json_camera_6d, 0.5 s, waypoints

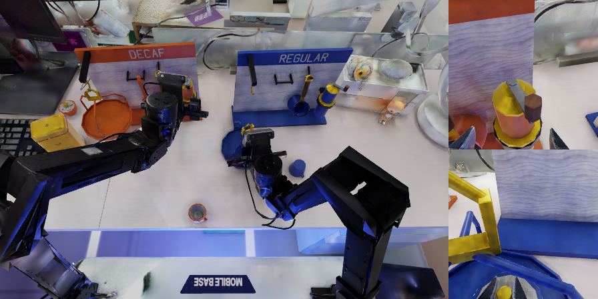R 77 -27 779, -18 -70 69, 98 -14 12, 10. L -113 -146 717, 14 -65 75, 99 16 -5, 55. Camera 716, 2 -48 -88
{"right": {"position": [0.077, -0.027, 0.779], "rotation": [-0.006, -0.697, -0.717, 0.983, -0.136, 0.123], "gripper": 0.010}, "left": {"position": [-0.113, -0.146, 0.717], "rotation": [0.087, -0.741, -0.665, 0.986, 0.158, -0.046], "gripper": 0.055}}

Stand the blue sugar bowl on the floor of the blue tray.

{"right": {"position": [0.078, -0.023, 0.782], "rotation": [-0.005, -0.694, -0.720, 0.983, -0.135, 0.123], "gripper": 0.000}, "left": {"position": [-0.113, -0.146, 0.717], "rotation": [0.087, -0.741, -0.665, 0.986, 0.158, -0.046], "gripper": 0.056}}
